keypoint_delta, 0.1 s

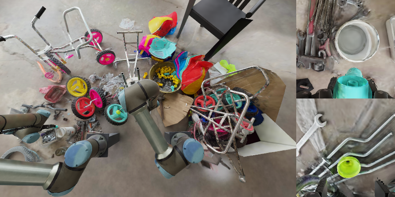R -191 1160 245, -32 92 24, -14 21 -97, 64. L -894 1027 -30, 1 100 0, -99 1 -14, 42. Camera 1290, 1 97 23, 100 -1 0

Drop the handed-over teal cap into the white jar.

R500500500501499504499501495 L494501497540500506460501494
